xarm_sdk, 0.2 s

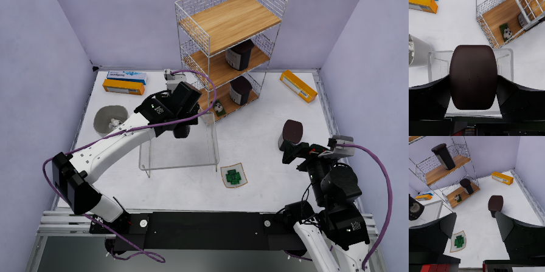R 182 -292 286, 100 2 -9, -1 -96 -27, 91. L 319 88 246, 74 3 -67, 3 -100 -1, 77. Camera -156 -10 940, 49 2 -87, 0 -100 -2
right.set_servo_cartesian([181.7, -292.3, 286.5, -109.5, -73.7, -70.2])
right.set_gripper_position(850)
left.set_servo_cartesian([319.0, 88.4, 246.2, -179.0, -48.2, 0.9])
left.set_gripper_position(715)

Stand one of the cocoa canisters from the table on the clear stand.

right.set_servo_cartesian([181.7, -292.5, 286.6, -109.2, -73.7, -70.6])
left.set_servo_cartesian([326.9, 97.8, 245.6, -179.4, -51.3, 3.8])
left.set_gripper_position(337)
